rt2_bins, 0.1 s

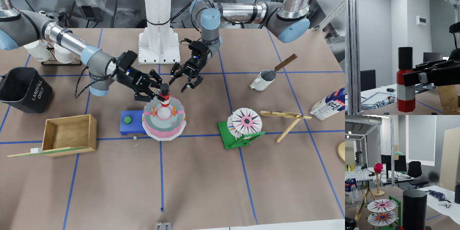R 529 11 293, 48 86 -16, 88 -48 -1, 36. L 465 65 253, 77 -63 -2, -63 -77 -1, 58. Camera 852 -1 823, -41 6 -91, 6 100 4

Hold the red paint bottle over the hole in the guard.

0 128 128 128 128 128 128 255 132 125 128 128 128 128 87
